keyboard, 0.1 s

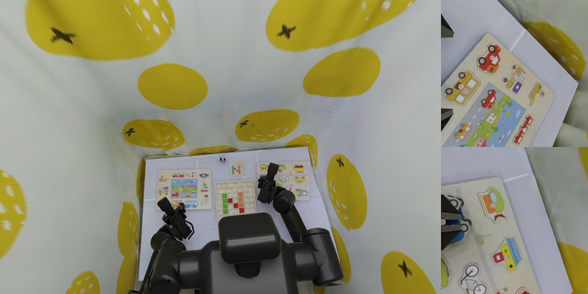R 234 1191 345, 21 82 54, 93 0 -36, 7. L -261 1158 172, -36 82 44, 78 0 63, 79. Camera 1249, -2 91 41, 100 2 0

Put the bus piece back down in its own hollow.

R> a1 f6 w2 x5
